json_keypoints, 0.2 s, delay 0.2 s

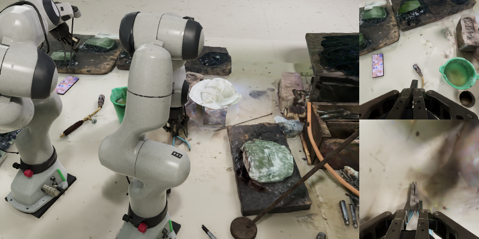R 454 -85 15, -1 -1 -100, 75 -66 0, 19. L 400 348 358, 47 0 -88, -2 -100 0, 1. Camera -484 -583 1000, 68 34 -65, 45 -89 0
{"right": {"points": [455.6, -83.6, 135.0, 439.5, -71.8, 15.1, 468.8, -97.6, 14.9]}, "left": {"points": [344.0, 348.3, 463.8, 399.8, 337.5, 357.6, 400.1, 358.1, 357.6]}}

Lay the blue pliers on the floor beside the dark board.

{"right": {"points": [456.2, -89.8, 164.1, 447.3, -84.1, 44.2, 462.2, -97.4, 44.1]}, "left": {"points": [343.9, 348.5, 463.9, 399.5, 337.7, 357.6, 399.9, 358.1, 357.7]}}
